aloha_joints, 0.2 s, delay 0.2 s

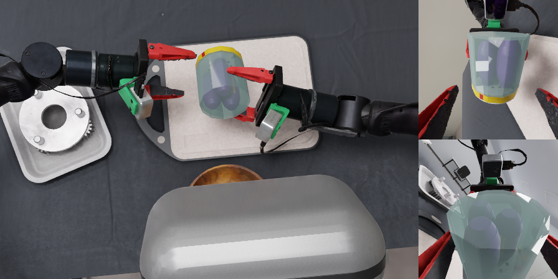R joints -2 140 -75 135 -27 124, 393 -24 152, 28 94 17, 44 -28 85, 86. L joints -17 141 -86 -61 37 156, 423 54 165, -10 -96 -28, -44 29 -85, 88. Camera 154 39 1038, 17 -2 -99, -12 -99 0
[-0.296, 2.454, -1.498, -1.069, 0.642, 2.717, 0.97, -0.030, 2.440, -1.311, 2.353, -0.467, 2.157, 0.94]

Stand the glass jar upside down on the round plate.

[-0.279, 2.550, -1.507, -0.971, 0.579, 2.632, 0.97, -0.031, 2.440, -1.312, 2.353, -0.468, 2.157, 0.66]
